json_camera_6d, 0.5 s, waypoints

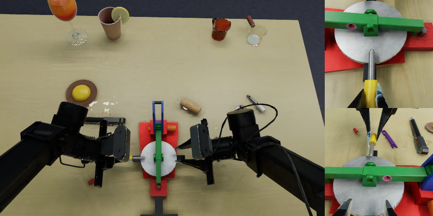R 45 123 703, -94 18 29, -3 -90 43, 31. L -101 133 710, 69 31 65, 1 90 -44, 12. Camera 746, 0 -42 -91
{"right": {"position": [0.045, 0.123, 0.703], "rotation": [-0.342, -0.397, -0.852, -0.033, -0.901, 0.433], "gripper": 0.031}, "left": {"position": [-0.101, 0.133, 0.710], "rotation": [0.720, -0.310, -0.621, 0.008, 0.898, -0.440], "gripper": 0.012}}

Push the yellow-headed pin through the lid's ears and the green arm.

{"right": {"position": [0.045, 0.124, 0.703], "rotation": [-0.343, -0.397, -0.851, -0.032, -0.901, 0.433], "gripper": 0.033}, "left": {"position": [-0.087, 0.129, 0.708], "rotation": [0.699, -0.308, -0.645, 0.005, 0.904, -0.427], "gripper": 0.000}}
